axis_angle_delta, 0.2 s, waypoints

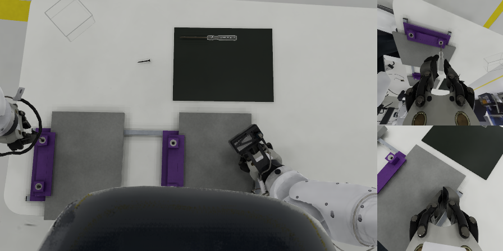R 336 -117 43, 57 48 -66, 65 -76 1, 0. L 298 366 161, -2 1 -100, 94 34 -1, 11. Camera 183 0 1062, 18 2 -98, 10 -100 0

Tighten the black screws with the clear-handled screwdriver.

right position: -0.3 -0.1 -0.3; rotation: -0.31 0.95 -0.01 0.6
left position: -0.3 0.0 0.9; rotation: 0.03 0.79 0.61 0.5; gripper: 0.5
